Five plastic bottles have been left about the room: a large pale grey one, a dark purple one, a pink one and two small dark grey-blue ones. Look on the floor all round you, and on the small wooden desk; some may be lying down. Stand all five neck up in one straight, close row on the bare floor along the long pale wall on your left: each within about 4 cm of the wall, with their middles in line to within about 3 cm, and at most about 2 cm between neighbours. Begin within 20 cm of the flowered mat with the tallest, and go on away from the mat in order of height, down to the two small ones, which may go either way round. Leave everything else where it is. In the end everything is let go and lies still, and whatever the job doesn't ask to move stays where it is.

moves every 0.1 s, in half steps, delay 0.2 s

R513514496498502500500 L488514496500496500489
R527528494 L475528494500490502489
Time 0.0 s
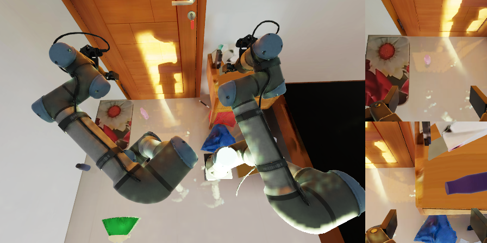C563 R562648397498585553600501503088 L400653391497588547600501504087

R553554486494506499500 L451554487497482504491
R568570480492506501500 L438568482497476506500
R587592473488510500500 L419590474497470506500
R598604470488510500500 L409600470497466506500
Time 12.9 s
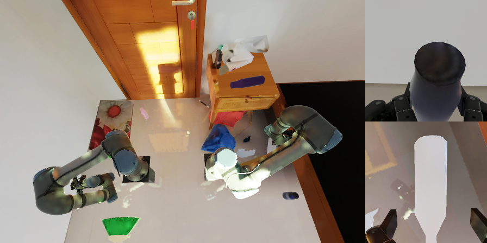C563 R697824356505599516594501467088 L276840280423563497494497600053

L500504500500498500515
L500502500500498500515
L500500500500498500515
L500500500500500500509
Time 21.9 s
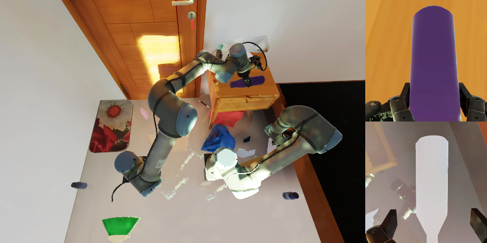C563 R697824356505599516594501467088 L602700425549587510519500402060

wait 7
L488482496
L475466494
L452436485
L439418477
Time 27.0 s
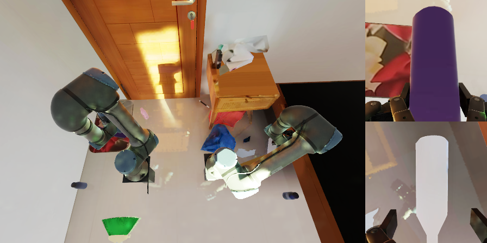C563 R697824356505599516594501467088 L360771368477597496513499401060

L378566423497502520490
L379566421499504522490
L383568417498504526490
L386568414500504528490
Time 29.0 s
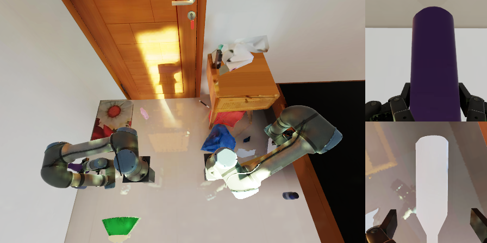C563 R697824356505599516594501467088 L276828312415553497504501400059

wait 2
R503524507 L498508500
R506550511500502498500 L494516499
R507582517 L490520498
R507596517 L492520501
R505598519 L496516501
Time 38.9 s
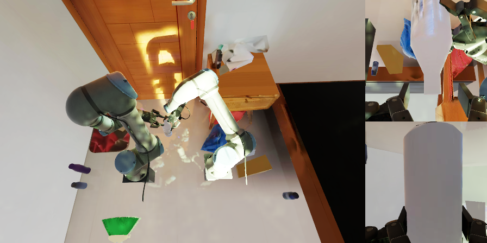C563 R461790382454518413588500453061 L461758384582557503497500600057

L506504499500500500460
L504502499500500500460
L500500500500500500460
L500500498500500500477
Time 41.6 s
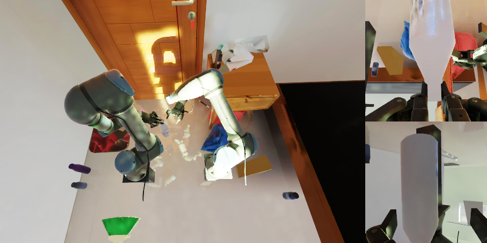C563 R470784398457520412590500456088 L455760384582557503496500600018

R570364494537458485500 L352470516499452508490
R568364480539458486500 L352474516497446508490
R566366464541460486500 L352480516497440506490
R567370460543460486500 L350484516497438506490
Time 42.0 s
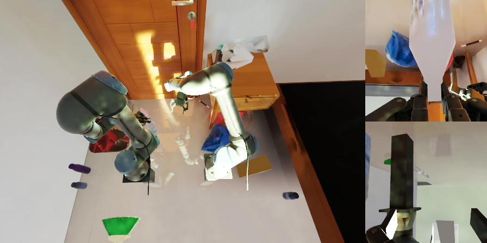C563 R484762402480540410598500478088 L430756386577560520475500597018

R568374450543462486500 L346492513497436506490
R571376448543462486500 L347496509495434505490
R578382441542466488500 L347502505497434504490
R584388440544468491500 L348504501497434504490
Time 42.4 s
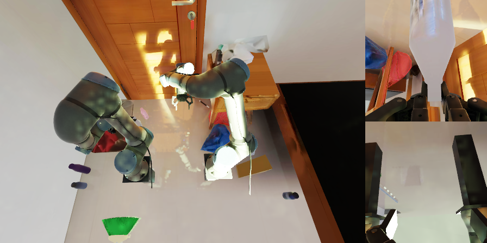C563 R497739394506563422600494503088 L402753388561564547439500580018

R597402434541474494500 L347510495498434502490
R605412435537478498500 L348512489498434500490
R617432435530486501500 L351518481500436498490
R623446436528490502500 L352524475500436498490
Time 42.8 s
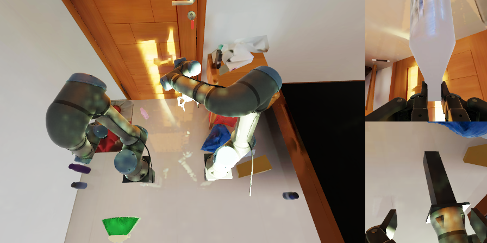C563 R513719383523580444597485519088 L374755388536566566412500548018

R633468435521496505500 L361530467501438496490
R637480436517498509500 L369532460501440496490
R641496437513502510500 L384534454501442496490
R639504438511504510500 L392534451500444498490
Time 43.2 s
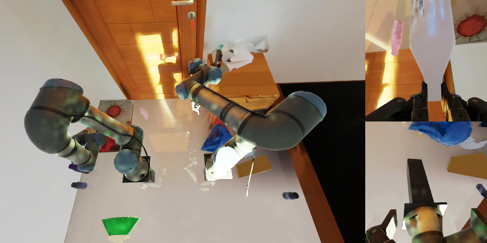C563 R535710371524588459596484522088 L347759383508566575400501510018

R639518440507506507500 L403536445500444498490
R639526440503506507500 L406536441500446500490
R637536440499508504500 L411540434500444500490
R635542440497508504500 L413540432500444500490
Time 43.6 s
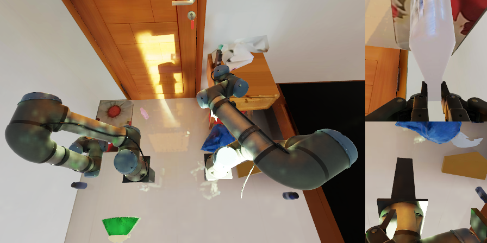C563 R561711359517592464598489518088 L328765374481565573403502474018

R634550442493510503500 L415548422500438500490
R632556441491508503500 L413550418500436502490
R630560441490508502500 L415558410501432504490
R628564441488508502500 L413562408503430507490
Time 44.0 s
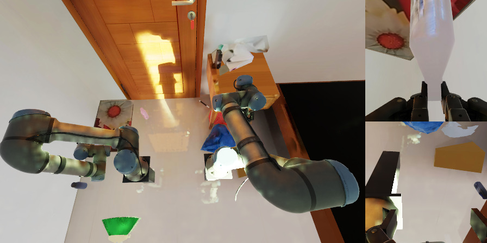C563 R585719349513591462599491513088 L312773361456566561420501441018

R628566441485508504500 L411570406504432511490
R626568440485508504500 L407572407506434513490
R624570440485506504500 L412568426504454511490
R624570440486506502500 L417562445505470507490
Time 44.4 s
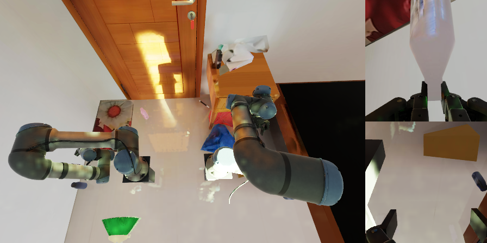C563 R609730338509588454599494509088 L295785344431562537452499412018

R622572442486504502500 L432550467502490502490
R622572442486506502500 L443542477
R620576439486504502500 L461526488
R620576439488504502500 L473518492
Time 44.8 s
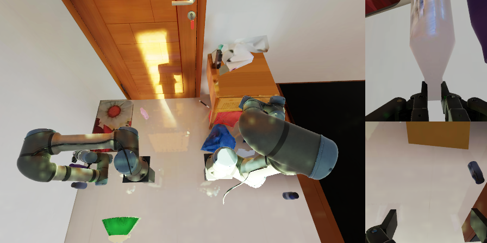C563 R631743327506584446600497506088 L281796335423558526469500405018

R617580439488502500500 L488508496
R617580439490504500500 L496504497
R615582439490502500500
R615582437490502500500
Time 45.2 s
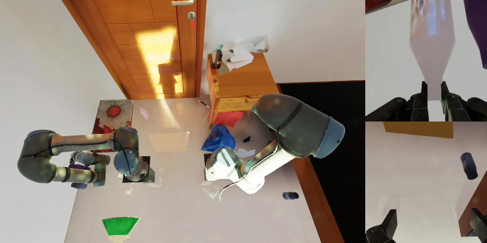C563 R653758317504579439600498503088 L276799333423558525469500405018

R613586436490500500500
R611586434490500498500
R608588431492500499500
R606590429492500499500
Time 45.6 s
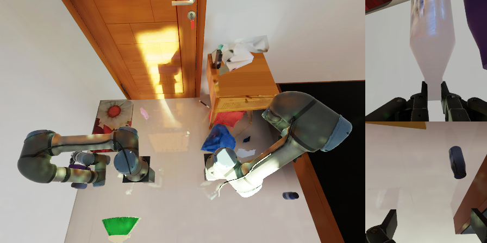C563 R674773305503576435600498503088 L276799333423558526469500405018

R600594426492500499500
R595596423492498499500
R572590424494498497500
R554582427
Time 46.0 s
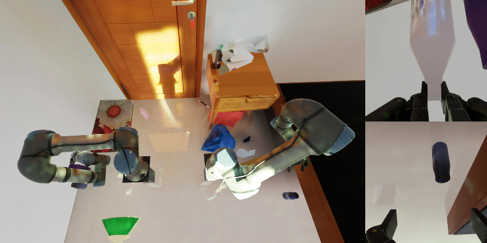C563 R693789293504572431600497503088 L277799333423558526469500405018

R527566439
R514554448
R501536464
R500524474
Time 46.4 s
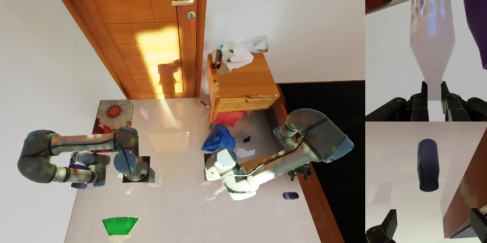C563 R702803280505571430600496504088 L277799333423558526469500405018

R500512488
R501506494
hold
hold
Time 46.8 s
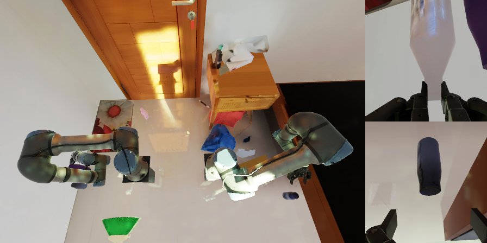C563 R702807276505571430600496504088 L277799333423558526469500405018

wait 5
L497506495
L493514491
L492520489
L493520491
L497516495
L498510498
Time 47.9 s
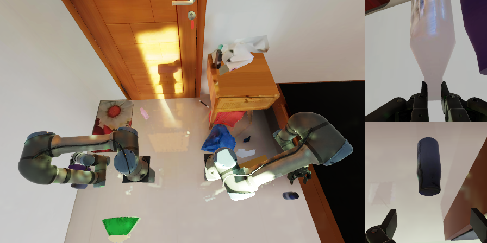C563 R702807276505571430600496504088 L276800332423558525469500405018

L498506500500500500529
L498502500500500502529
L498500500500500502529
L500500500500500500517
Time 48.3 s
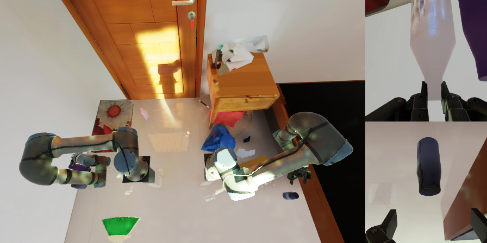C563 R702807276505571430600496504088 L275803331423558525469500405023

hold
hold
hold
hold
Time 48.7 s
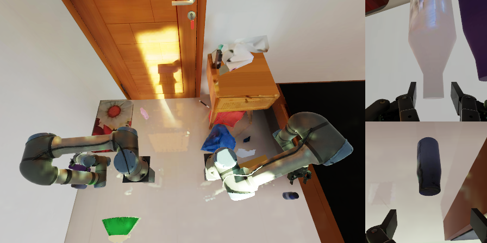C563 R702807276505571430600496504088 L275803331422558526469500405046

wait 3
L517492494
L534482489
L562458481
L576442477
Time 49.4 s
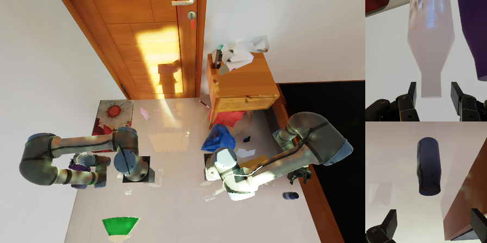C563 R702807276505571430600496504088 L277802331423558525469500405046

L592448522502510502500
L597466569501520504500
L591492617501530504500
L584506628500534502500
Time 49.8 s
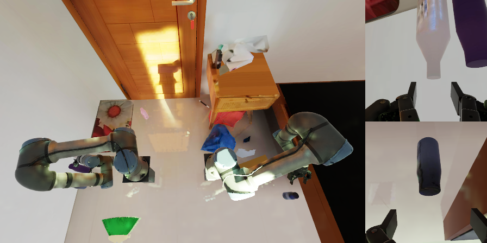C563 R702807276505571430600496504088 L289794329423558526468500405046

L577516635502536500524
L579518633502536500524
L583520630502536500522
L585520630500538500508
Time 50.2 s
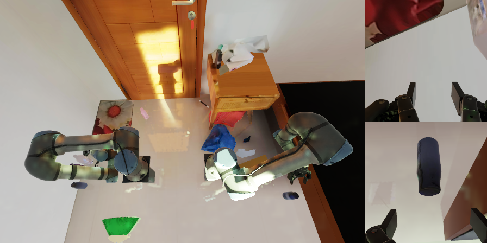C563 R702807276505571430600496504088 L306794354430556544447500415054

L588518627500538500500
L592516625500538500500
L597514620500538498500
L602514617498538498500
